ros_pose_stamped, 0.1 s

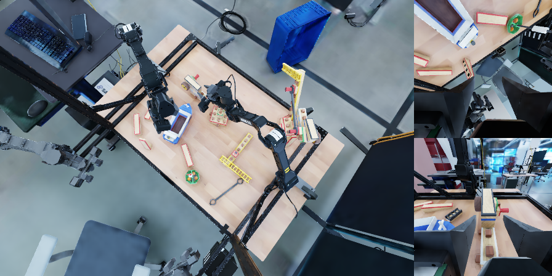R 99 158 111, 0 96 -29, 100 0 1, 49. L -213 150 229, -54 -20 -82, -35 -83 44, 49. Camera -271 -193 1109, 18 16 -97, 65 -76 0
right_pose: {position: {x: 0.0986, y: 0.1581, z: 0.1109}, orientation: {x: -0.568, y: -0.569, z: -0.422, w: 0.418}}
right_gripper: {position: 0.0490}
left_pose: {position: {x: -0.2131, y: 0.1503, z: 0.2288}, orientation: {x: 0.924, y: -0.237, z: -0.246, w: 0.174}}
left_gripper: {position: 0.0491}

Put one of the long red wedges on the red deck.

right_pose: {position: {x: 0.1044, y: 0.1221, z: 0.1333}, orientation: {x: -0.558, y: -0.626, z: -0.389, w: 0.382}}
right_gripper: {position: 0.0492}
left_pose: {position: {x: -0.2371, y: 0.1887, z: 0.2005}, orientation: {x: 0.888, y: -0.399, z: -0.190, w: 0.123}}
left_gripper: {position: 0.0492}
